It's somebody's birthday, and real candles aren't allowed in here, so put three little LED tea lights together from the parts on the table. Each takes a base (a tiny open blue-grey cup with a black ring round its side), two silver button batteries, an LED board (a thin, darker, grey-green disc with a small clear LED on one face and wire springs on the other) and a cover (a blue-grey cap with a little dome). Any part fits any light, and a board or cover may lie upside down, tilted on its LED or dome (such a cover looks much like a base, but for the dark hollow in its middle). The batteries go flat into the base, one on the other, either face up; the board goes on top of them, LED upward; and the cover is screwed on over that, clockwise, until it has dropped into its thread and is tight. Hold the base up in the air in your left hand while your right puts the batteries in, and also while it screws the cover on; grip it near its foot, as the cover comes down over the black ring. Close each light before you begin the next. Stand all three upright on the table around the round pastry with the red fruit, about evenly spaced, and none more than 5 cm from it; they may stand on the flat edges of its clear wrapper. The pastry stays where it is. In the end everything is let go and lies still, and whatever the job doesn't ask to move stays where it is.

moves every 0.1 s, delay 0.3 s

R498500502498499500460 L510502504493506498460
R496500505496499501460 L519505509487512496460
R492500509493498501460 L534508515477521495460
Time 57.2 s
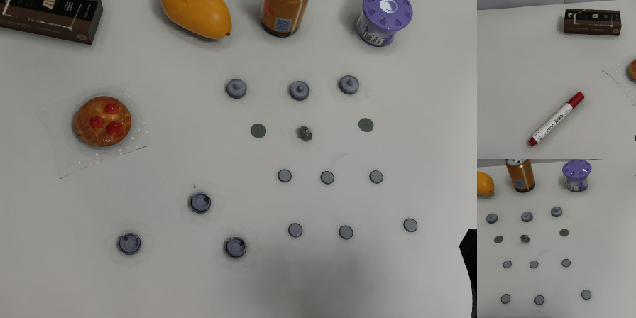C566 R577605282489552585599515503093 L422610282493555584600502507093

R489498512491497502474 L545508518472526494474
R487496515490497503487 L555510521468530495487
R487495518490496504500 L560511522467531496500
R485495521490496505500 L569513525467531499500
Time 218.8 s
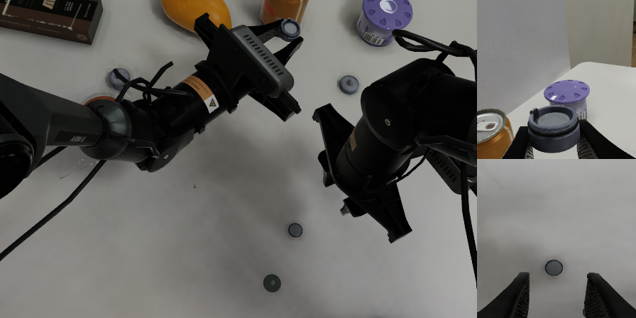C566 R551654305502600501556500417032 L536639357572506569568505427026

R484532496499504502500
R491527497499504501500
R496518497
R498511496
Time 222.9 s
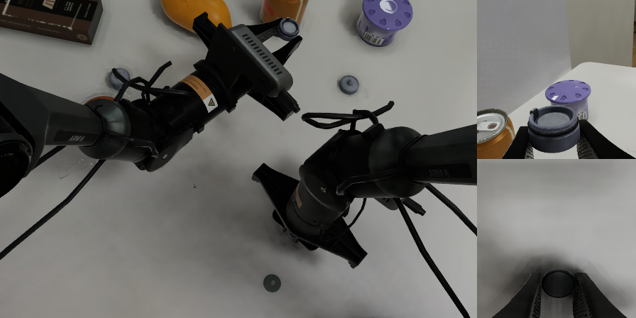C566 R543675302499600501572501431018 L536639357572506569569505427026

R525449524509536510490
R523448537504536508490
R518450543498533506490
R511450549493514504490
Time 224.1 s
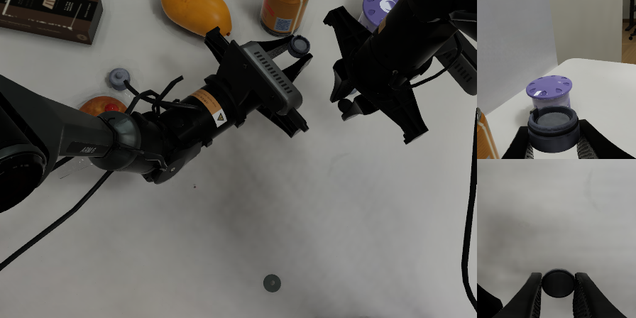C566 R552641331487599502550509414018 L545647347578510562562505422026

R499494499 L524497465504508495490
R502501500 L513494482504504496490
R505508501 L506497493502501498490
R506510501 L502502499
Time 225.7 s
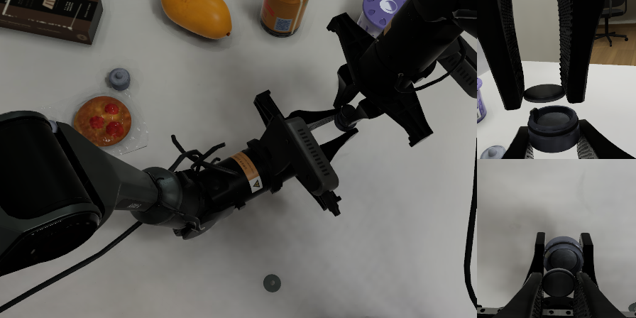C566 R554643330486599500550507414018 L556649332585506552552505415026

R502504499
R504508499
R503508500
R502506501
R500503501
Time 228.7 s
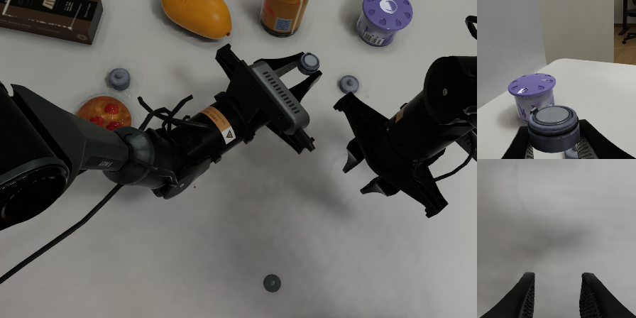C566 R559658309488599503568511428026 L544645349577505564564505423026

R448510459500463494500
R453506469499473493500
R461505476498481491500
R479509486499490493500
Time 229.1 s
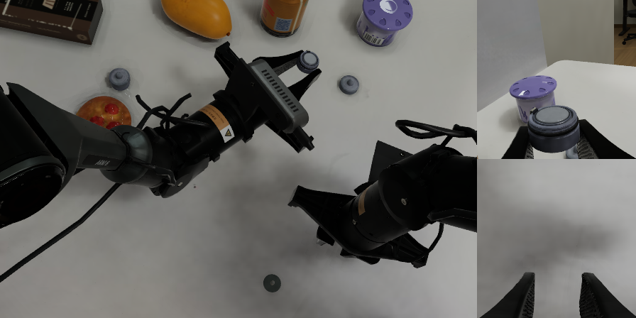C566 R547664292491600502594509467026 L543644349577505564564505423026

R493515492499495495500
R500513496499498497500
R500509498
R500505499
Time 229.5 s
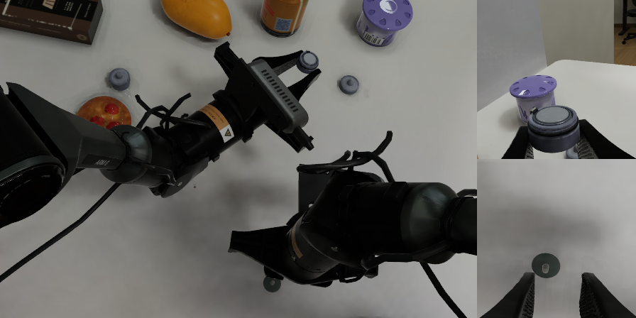C566 R538666286498600500598502483026 L543644349577506564564505423026

R500504500
R500504500
R500504500
R500503499
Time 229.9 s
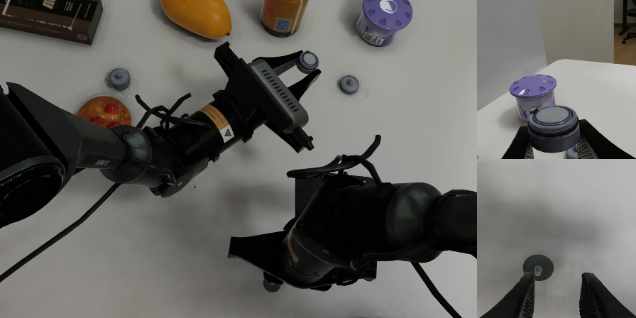C566 R538667286499600499599501483026 L543644349577506564564505423026

R501502499
hold
hold
hold
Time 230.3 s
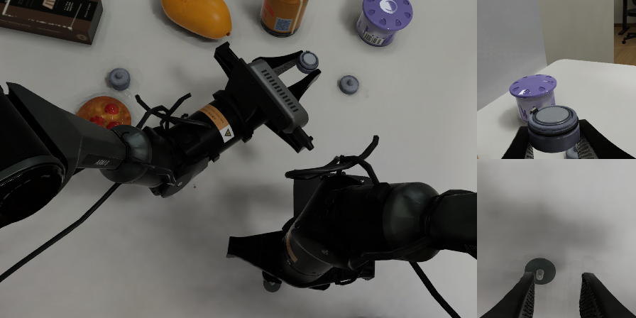C566 R538668286499600500599501483026 L543644349577506564564505423026

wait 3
R496502498
R492503496
R489507495
R488509497
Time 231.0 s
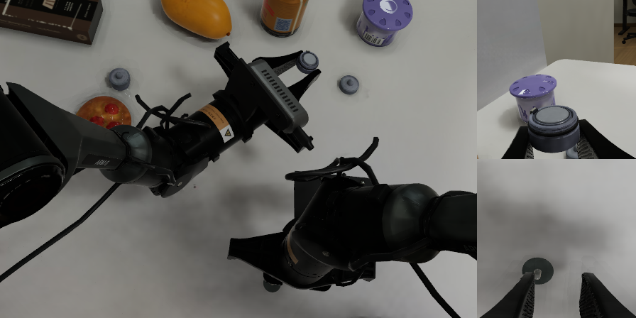C566 R538669285500600499599500484026 L543644349577506564564505423026

R489511500
R491511502
R493509503
R494506503
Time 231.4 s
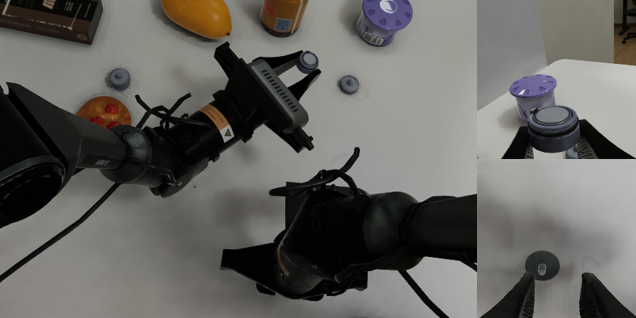C566 R536672283501600499599499484026 L543644349577506564564505423026

R495503503
R496500503
R497499502
R497499502
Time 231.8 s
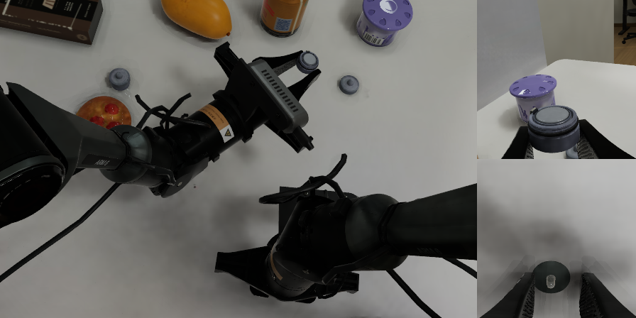C566 R535675284500600499599500484026 L543644349577506564564505423026

R497499503
R497499502
R497499502
R498499501
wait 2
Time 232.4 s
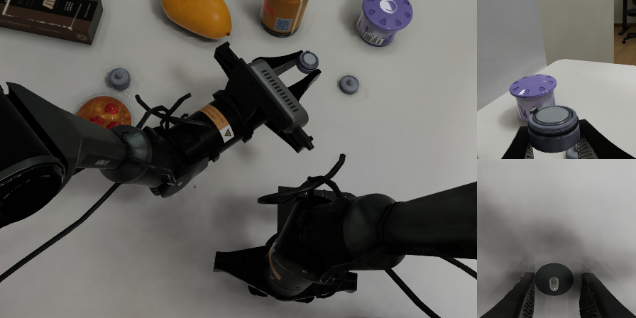C566 R534675284500600500599500484026 L543644349577506564564505423026

hold
R500500500500500501474
R500500500500500501474
R500500500500500501489
hold
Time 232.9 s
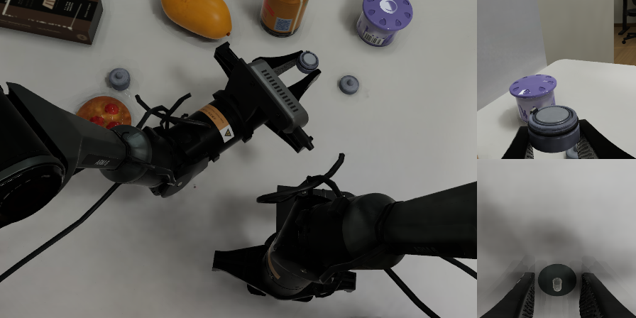C566 R534674284499600500599501484008 L543644349577506564564505423026

R501493500
R501486499
R515480504500510502498
R529477509498521504498
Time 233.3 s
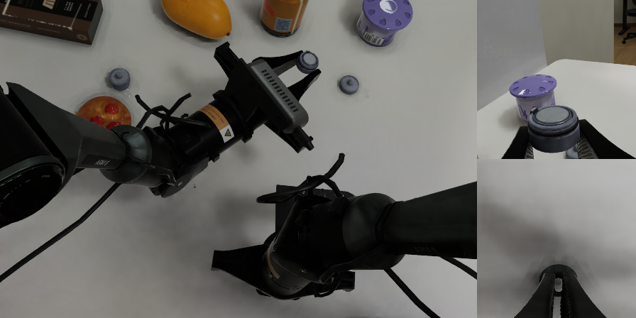C566 R533674285498600501599502484003 L543644349577506564564505423026

R548477521497536506498
R560478528495546506498
R556477539495551506498
R547476545494553506498
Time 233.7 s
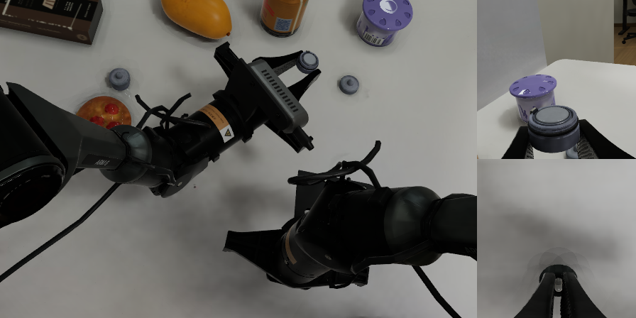C566 R542666291491600503590509458003 L543644349577506564564505423026

R527468553495539505498
R512460560497525504498
R499454560497513503498
R493452556495507501498
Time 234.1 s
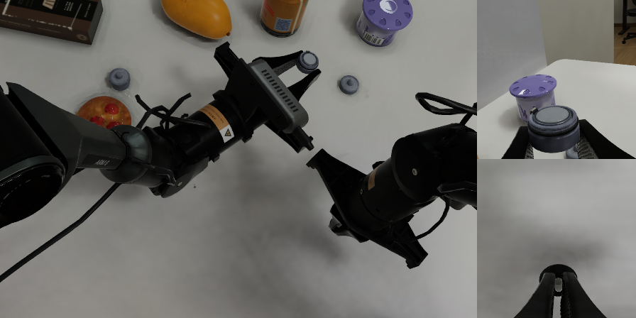C566 R556657308487599505557512419003 L543644349577506564564505423026

R491459542494503500498 L510504491505504502490
R492467529494501499498 L520507482509507504490
R498482512494500499498 L529517467504509502490
R501493502495500498498 L535525455497510499490
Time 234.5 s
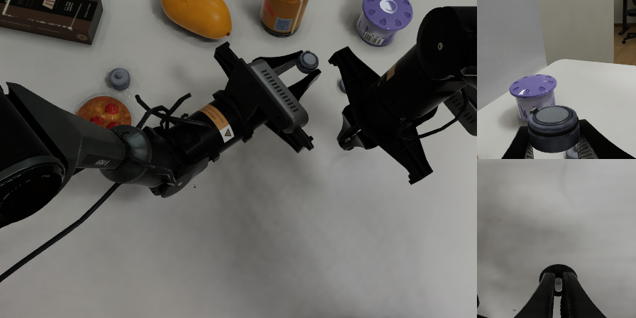C566 R553643327484599506550513415003 L543644349577506564563505423026

R503500497496501498498 L530516455495509497490
R503501497 L524504462496507496490
R505507498 L513496479498504496490
R508512499 L505497491499501497490
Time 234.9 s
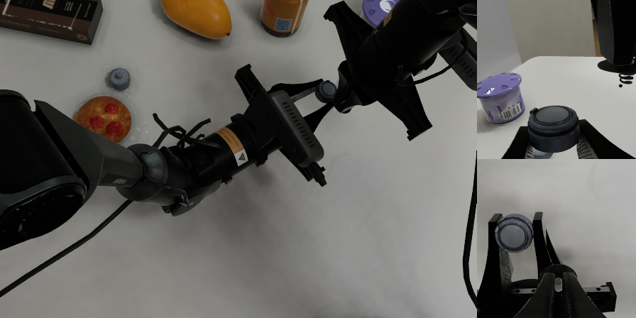C566 R551638330485599502550510414003 L553650337583508555554509416026

R508513500 L501498498499500497490
R508512500
R505508501
R504505501
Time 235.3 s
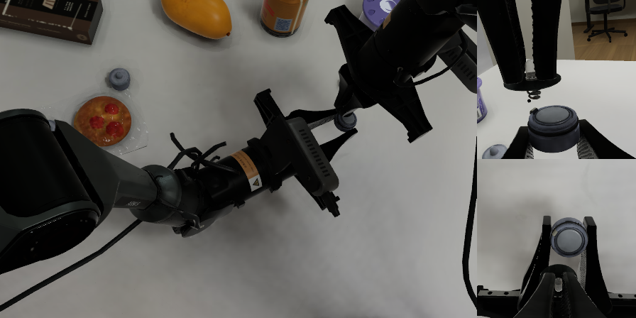C566 R553641330486599500550507413003 L556650332585507552551507414026

R503503501
R502503500
R502503500 L500502499
R502503500 L500503499
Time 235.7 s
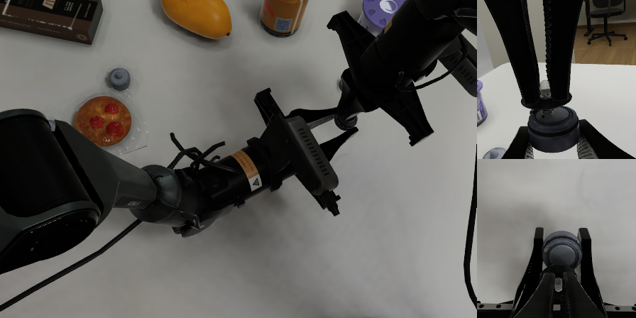C566 R553642330486599500550507414003 L556649332585505552551506414026

R502502500 L500503499
R502501500 L500503499
hold
hold
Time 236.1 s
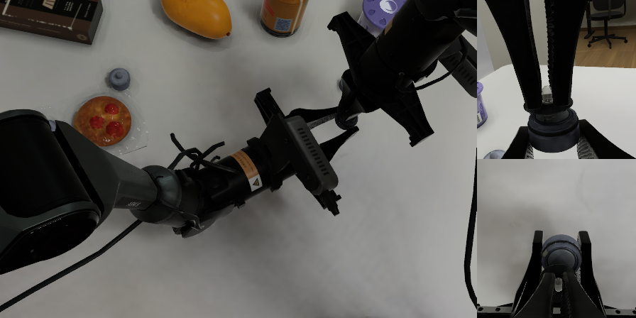C566 R554642330486599500550507413003 L556649332585505552552506415026

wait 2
R502504501
R505508502
R505508502
R503506502
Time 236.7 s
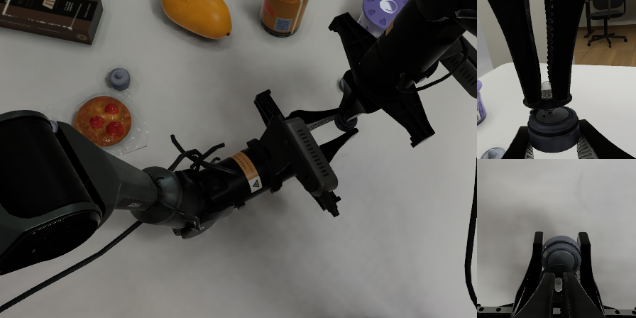C566 R554643330486599500550507413003 L556649332585505552552506415026

R501503501
hold
hold
hold
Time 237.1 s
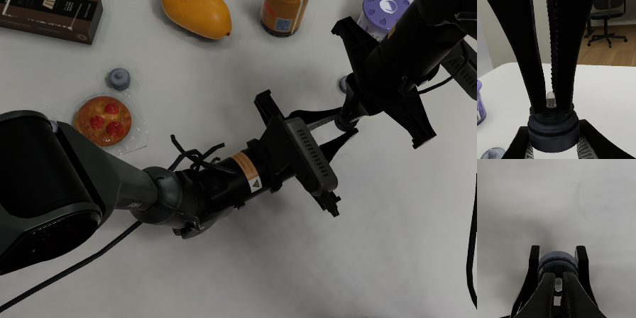C566 R556645331486599500550507414003 L556649332585505552552506415026

hold
R498500499500499501498
R497500498
R497499499
R497499499
R497499499
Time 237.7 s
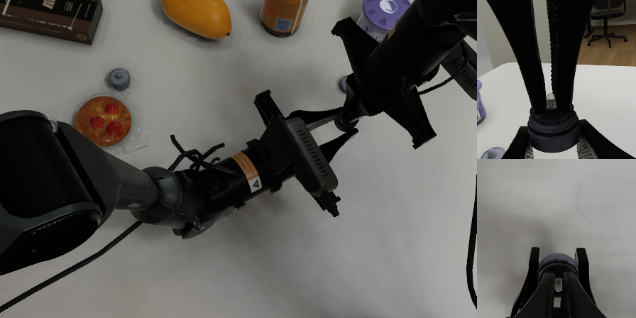C566 R556645330486599500551507414003 L556649332585505552552506415026

R497499499
R497499500
R497498500
R497498500
R498499500
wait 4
R500499500500500500514
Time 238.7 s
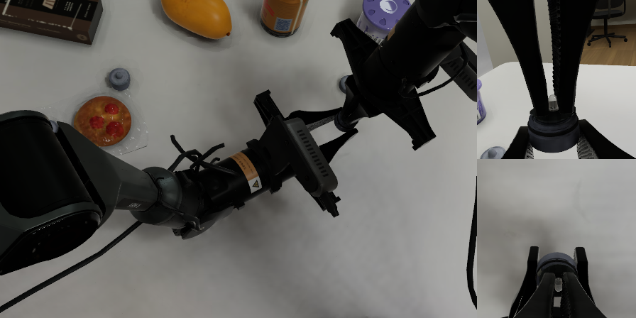C566 R556645330486599500550507414003 L556649332585505552552506415026

R500498500500500500510
R500498500500500500505
hold
R501493501
R501487501
R503489503502492499533 L499501500
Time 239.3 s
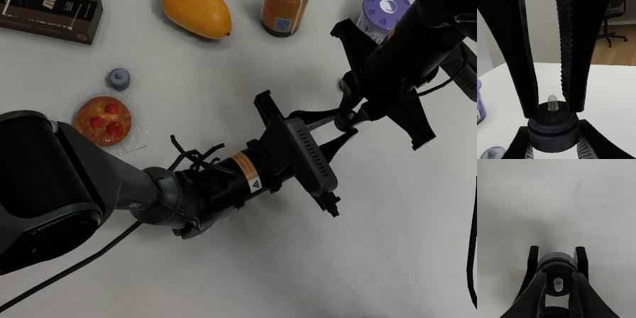C566 R556645330486599500550507414013 L556649332585505552552506415026

R504493503502484499533 L497503499499500501490
R507498507503470497519 L495505497
R509500510504461496500 L493506496498500502490
R512505515505450495500 L493503496
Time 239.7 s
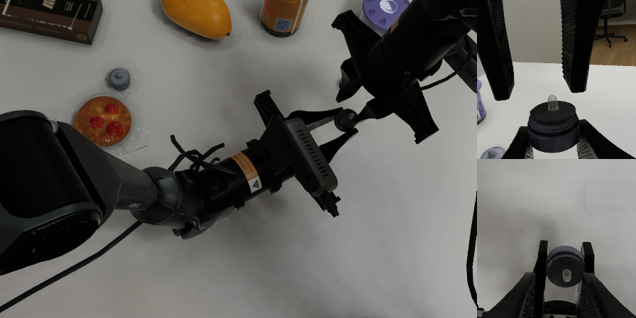C566 R555642332485599502556510417042 L556650332585505552552506415026

R514510518505443494500 L493501496498500500490
R515514520505439493500 L494495497
R515515520505438493500 L494491498
R515517521504437493500 L495488498
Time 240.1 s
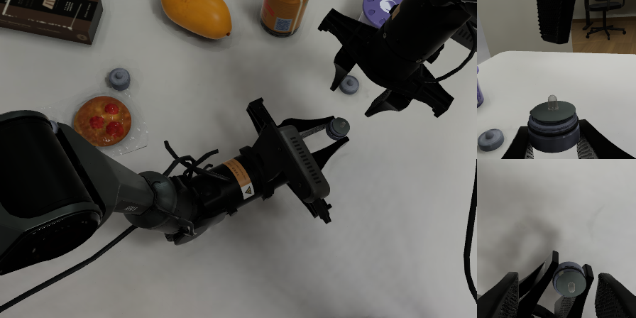C566 R556643337486599502588513455045 L553653330585509551551505414026

R514519523504437494500 L496486498
R514520524504437494500 L496485499
R514521523503437494500 L497485499501500499490
R513522523503437494500 L497484499
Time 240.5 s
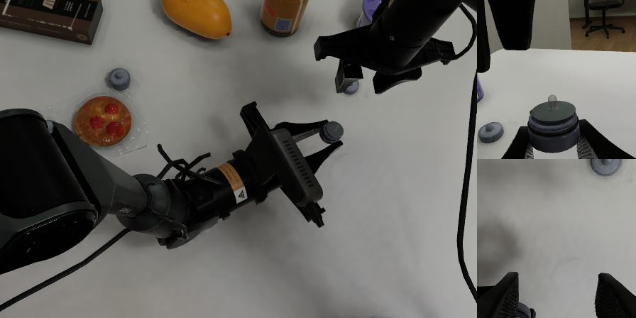C566 R559648345491600500594508532045 L551652329585509551551504414026

R513522524504437495500 L497484499502500499490
R512523524503437495500 L498484499
R512523524503437495500 L498485499502500499490
R510521520502443495500 L498486499
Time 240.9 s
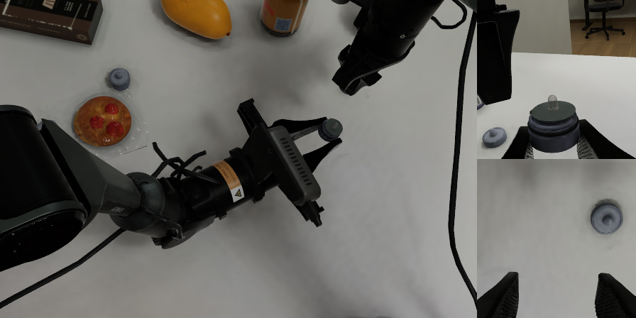C566 R562655351495600498551504586045 L550649328585508552551505414026

R510519516502449496500 L498486500502499498490
R508515512501462497500 L499488500
R508511509501471498500 L499489500
R507513506500484498500 L499491500
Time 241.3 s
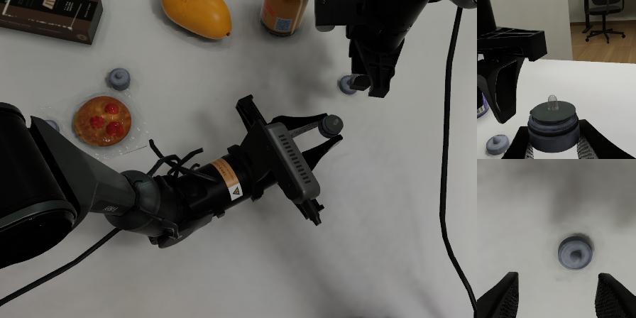C566 R563661356498600498496502600045 L550646328585507552551505414026

R506516504500492498500 L500492500
R505513503500497499500 L500493500
R505509502 L500493500
R505505501 L500493501
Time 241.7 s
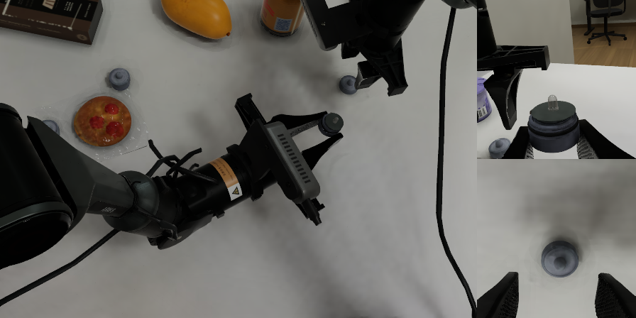C566 R564665358499600498472502596045 L549645328585507552552505415026

R505504501 L500495501
R504504500 L500497500
R504504500
R504503500
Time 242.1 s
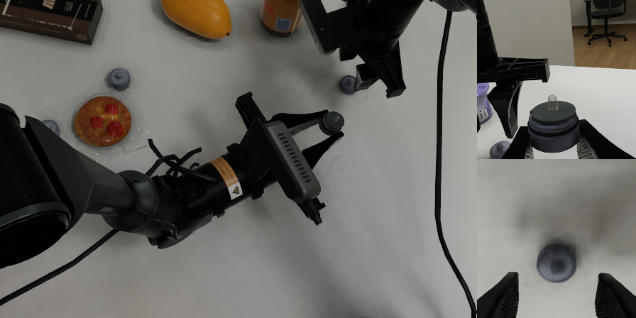C566 R564666358499600498472501596045 L550644328585506552552505415026

R503502500
hold
hold
hold
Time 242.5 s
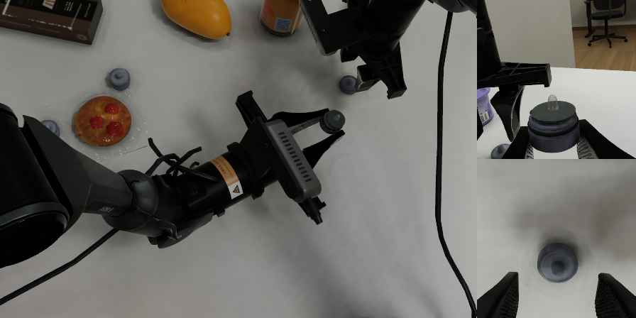C566 R565667358499600498472502596045 L550643328585505552552505415026

hold
R500507501
R501514501
R501518501
R501520501
R501516499
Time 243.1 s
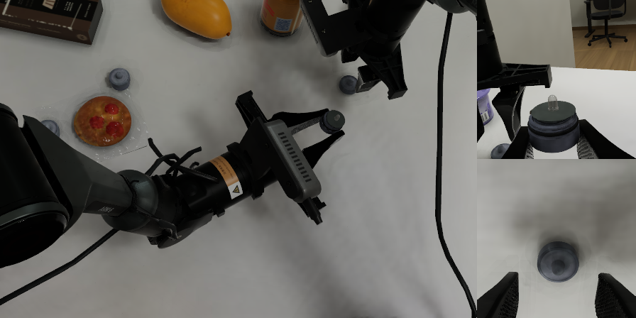C566 R565669359500600498472502596045 L549643328585505552552505415026

R501511498
R500506498
R500503498
R500501498
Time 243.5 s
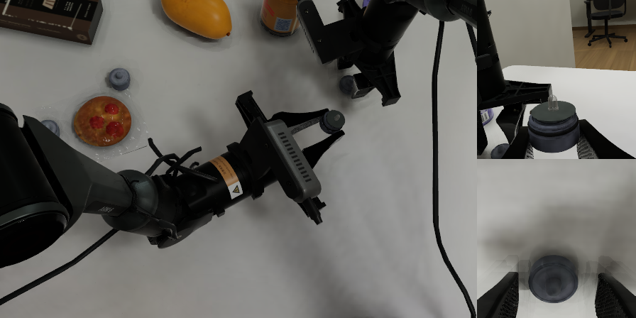C566 R565674359500600498472501596045 L549643328585505552552505415026

R500501498
R500501498
R500501498
R500501498
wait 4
R500500499500500499472
R500500499500500499472
R500500500500501500485
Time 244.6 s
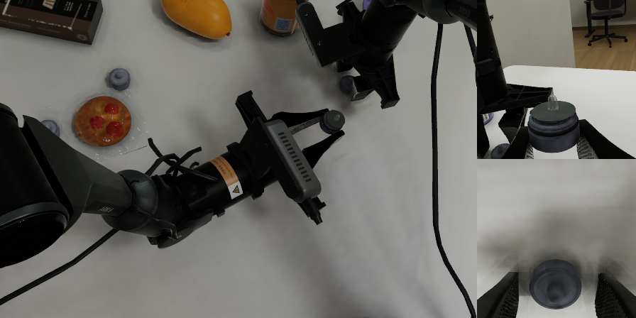C566 R566675359500600498472502596045 L549643328585505552552505415026

R499499500501501500489
R499492500501500500489
R499485500501500500489
R497475495500499501490 L501503501
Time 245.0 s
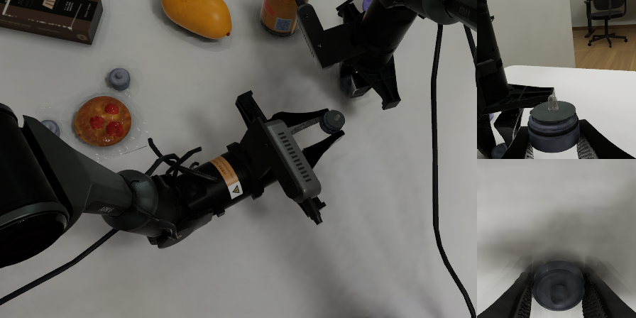C566 R566675359500600498471502596029 L549643328585505552552505415026

R496468490500497502490 L503507502499500501490
R493457477499494503490 L505512503
R490449467498492504490 L506517504498500502490
R485439455498490506490 L508522505
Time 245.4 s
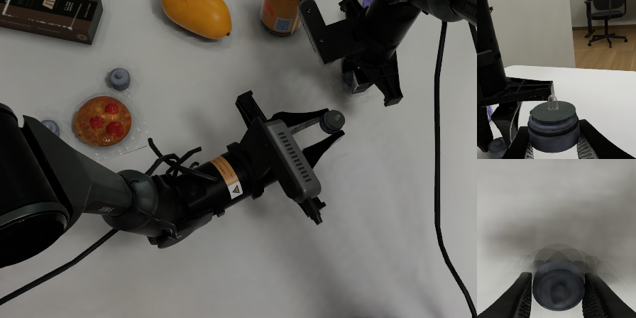C566 R566670358500600500471500596029 L549643328585505552552505415026

R482433448498489508490 L509524506498500502490
R480439447498488508490 L511520507
R481447450499488508490 L511516508
R483464459499489507490 L511508508500500501490
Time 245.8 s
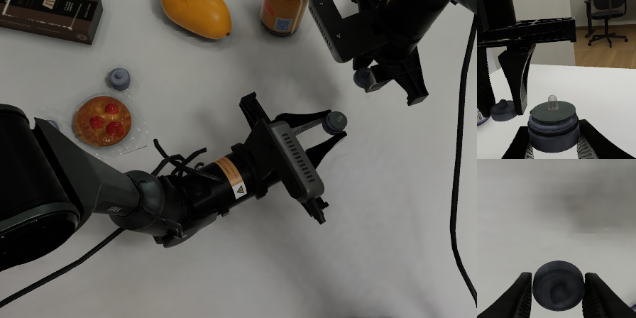C566 R563648345494600499461499592029 L552647329585506552552505415026

R486476467499490506490 L510502507500500500490
R487497480499493504490 L507503505
R487514488499496503490 L504505503
R489518494 L502508502
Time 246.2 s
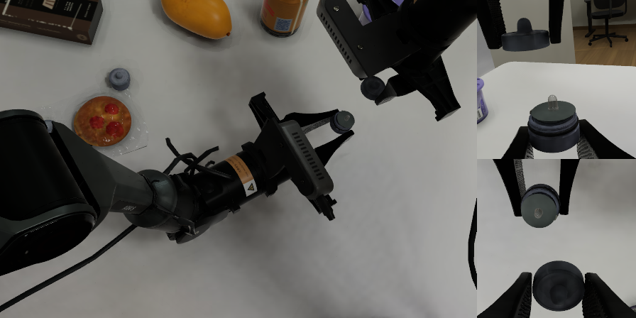C566 R559637334489599499453496588029 L555648331585504552552505415026

R490515499 L501510502
R493508501 L501509501
R494503501 L501509501
R495501500 L501507501
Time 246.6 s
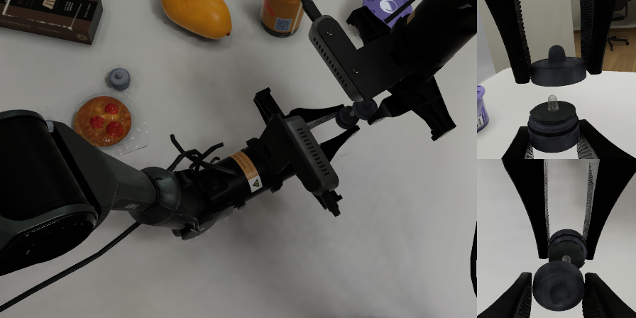C566 R557641330487599497450497587029 L556647332585504552552505415026

R495501500 L500504501
R495501500
R496501500
R497500500
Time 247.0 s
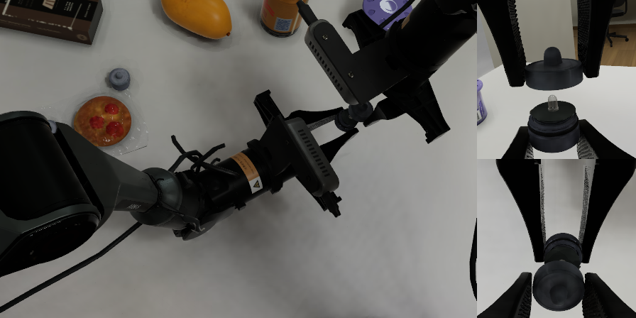C566 R557642330487599497450496586029 L556649332585506552552505415026

R498500500
hold
hold
hold
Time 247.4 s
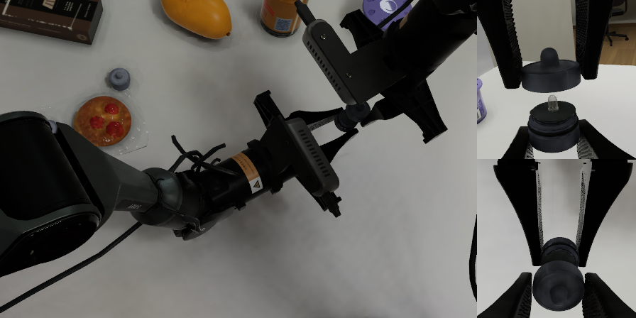C566 R556642330486599497450496586029 L556649332585506552552505415026

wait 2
R498504500
R497509501
R497510500
R498508500
R499504500
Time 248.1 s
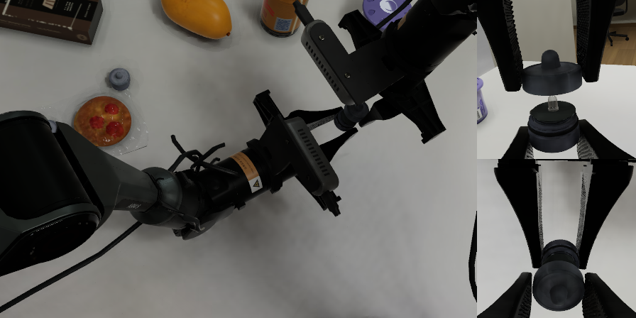C566 R555643330486599497449496586029 L556649332585506553552505415026

R499502500
hold
hold
hold
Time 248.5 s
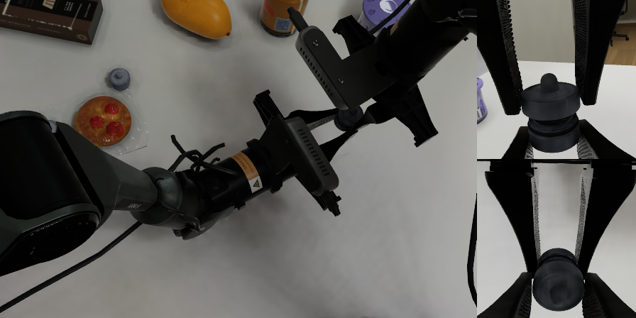C566 R555645330486599497449496586029 L556649332585506553552505415026

hold
R500503499
R499505499
R499506500
R499507500
R499506500
R499506500
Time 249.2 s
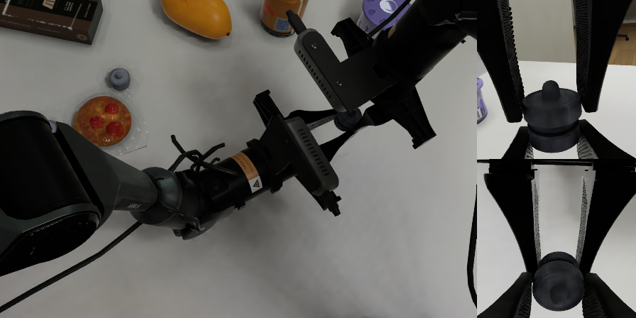C566 R554646330486599497449496586029 L556649332585506553552505415026

R499504500 L501497500
R500503500 L501496500
R500502499 L501496500
R500502499 L501496500
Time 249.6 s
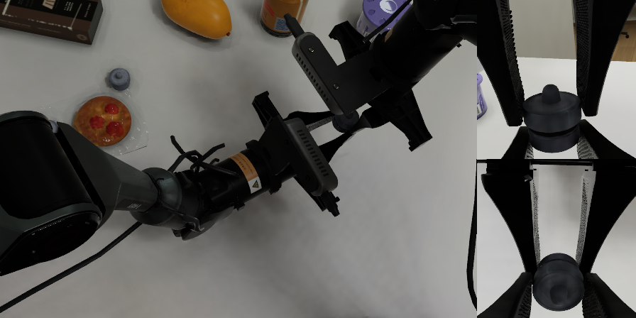C566 R554647330486599497449495586029 L556651332585507553552505415026

R500502499 L501496500
R500502499 L501496500
R500502499 L501496500
L501496500
L501496500
L501496500
L501496500
L501496500
L501497500
L501497500
R500501500496520500490 L501497500
R500500500493540500490 L501497500
R500500500491556500490 L501497500
R500499500491561500490 L501496500
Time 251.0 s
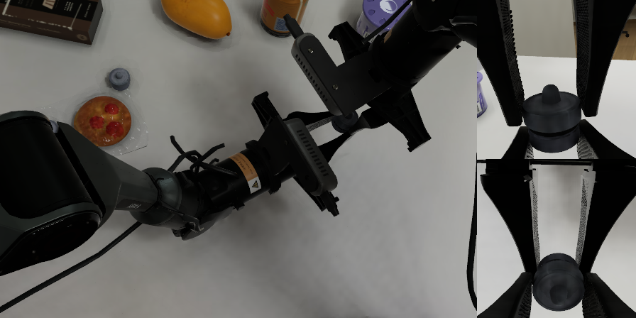C566 R554648330486599497452496588029 L555651332585507553552505415026

R500499501491561500490 L501496499
R500499501491561500490 L501497500
R499499501491561501490 L501497499
R500499501491561501490 L501498500
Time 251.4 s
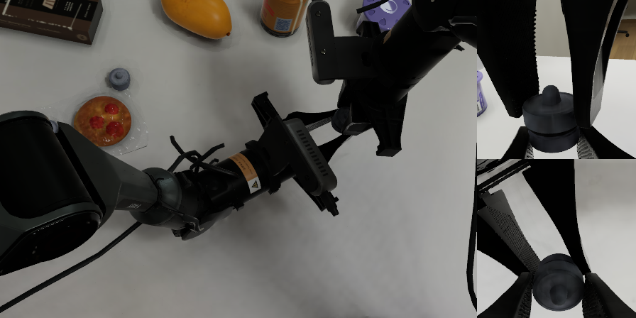C566 R554648330485599497523507597029 L555651332585507553552505415026

R500498501491561500490 L500499500
R500498501491561500490
R500498501491561500490
R500498501491561500490
